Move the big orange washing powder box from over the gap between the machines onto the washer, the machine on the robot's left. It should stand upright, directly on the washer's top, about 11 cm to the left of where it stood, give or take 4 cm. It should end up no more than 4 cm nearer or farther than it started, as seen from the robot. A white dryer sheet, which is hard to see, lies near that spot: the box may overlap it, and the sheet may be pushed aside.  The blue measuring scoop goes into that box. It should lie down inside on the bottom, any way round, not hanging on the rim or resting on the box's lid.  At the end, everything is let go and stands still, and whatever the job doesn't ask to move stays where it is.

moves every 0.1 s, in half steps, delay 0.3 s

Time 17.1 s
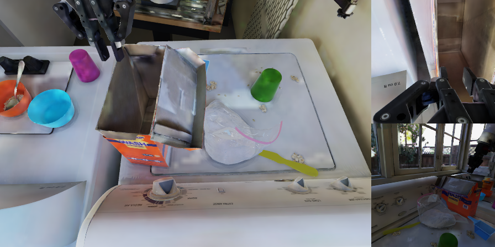C564 R466572320509595470597485481028e467486457

R535504565502540499500
R541502569499542498500
R543502572501548497500
R546506577500556496500
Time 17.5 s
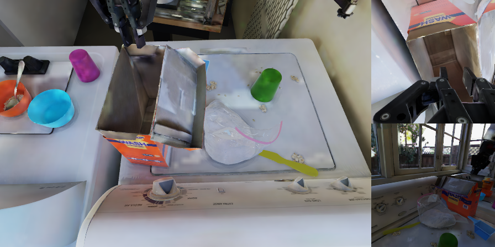C564 R475572329508595471590481462028e469483464

R550510580500558496500
R552516579500560496500
R549522578499560494500
R547530574500560493500
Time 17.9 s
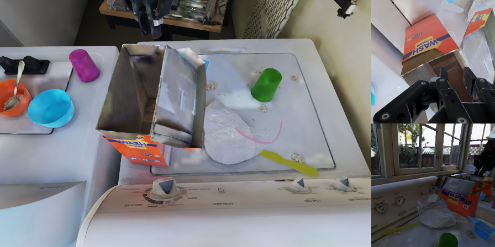C564 R482573337506596471579478443028e470481471

R544536574499560494500
R542542570499560494500
R542548570499560494500
R543554568499560494500
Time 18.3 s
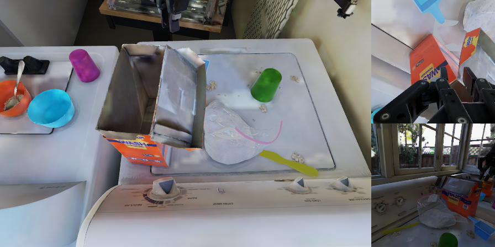C564 R491576346503596472559475423028e472480477

R542560566499560494500
R540564562499558494500
R536568560499558494500
R522550545498544497500
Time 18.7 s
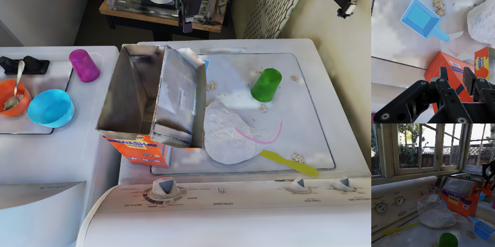C564 R499584355500596473535474410028e473479481

R518552538496542498500
R517552532496540498500
R518556529496538498500
R512544521496528498500
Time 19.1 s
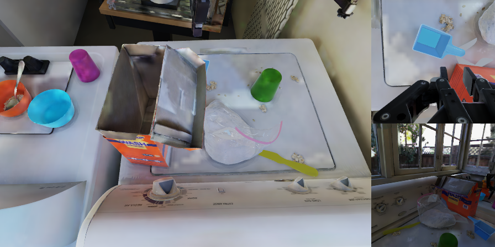C564 R506593363498597475511475404028e475479481

R509540515496524498500
R507534512496522498500
R506532510497522499500
R508532509497520499500
